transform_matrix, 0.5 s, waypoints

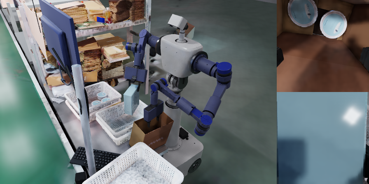R 435 21 394, 30 21 -93, 58 -82 0, 60. L 421 236 234, -1 1 -100, -98 -19 1, 82. Camera 1080 1033 1188, -46 -68 -56, -83 56 0
right matrix: 0.758 0.577 0.305 0.435 0.535 -0.817 0.214 0.021 0.372 0.001 -0.928 0.394; gripper: 0.060
left matrix: 0.189 -0.982 -0.015 0.421 -0.982 -0.189 0.006 0.236 -0.008 0.013 -1.000 0.234; gripper: 0.082

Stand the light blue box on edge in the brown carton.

right gripper: 0.019
left matrix: 0.765 -0.644 -0.002 0.458 -0.644 -0.765 0.002 0.200 -0.003 0.000 -1.000 0.352
